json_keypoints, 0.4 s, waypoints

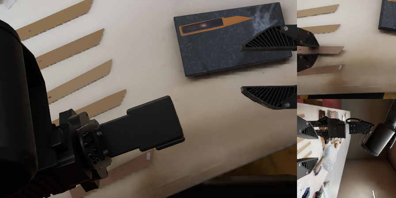R 353 -51 156, 0 100 0, 100 0 0, 40. L 261 135 27, 1 -5 -100, -95 -32 0, 15. Camera 302 21 708, 3 7 -100, -1 -100 -7
{"right": {"points": [353.0, -170.9, 156.5, 323.1, -50.9, 155.9, 382.7, -50.9, 156.0]}, "left": {"points": [259.8, 141.2, 146.7, 244.7, 129.9, 26.9, 277.9, 141.0, 26.8]}}

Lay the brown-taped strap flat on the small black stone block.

{"right": {"points": [352.9, -170.9, 156.4, 323.0, -50.9, 155.9, 382.7, -50.9, 155.9]}, "left": {"points": [265.0, 164.5, 217.2, 262.7, 103.5, 112.8, 291.5, 112.9, 111.1]}}
